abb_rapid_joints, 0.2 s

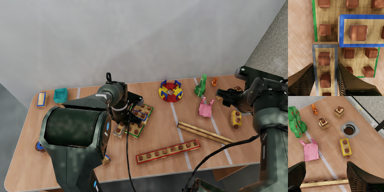R joints -32 66 -51 -4 49 4, 242 -309 200, 44 -29 -85, -55 -84 0, 60. L joints -14 104 -57 0 49 18, 300 86 32, 0 -1 -100, -52 -86 1, 31. Camera -31 33 657, 59 -6 -80, -10 -100 0
T_ROB_R: MoveAbsJ [-32.1,66.4,-51.5,-3.6,49.0,3.7], vmax, fine, tool0;
T_ROB_R: g_MoveTo 60.1;
T_ROB_L: MoveAbsJ [-14.3,104.2,-56.9,-0.3,48.5,18.4], vmax, fine, tool0;
T_ROB_L: g_MoveTo 30.8;

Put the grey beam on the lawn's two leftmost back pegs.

T_ROB_R: g_MoveTo 59.5;
T_ROB_L: MoveAbsJ [-14.3,105.6,-56.3,-0.2,48.1,18.4], vmax, fine, tool0;
T_ROB_L: g_MoveTo 0.0;
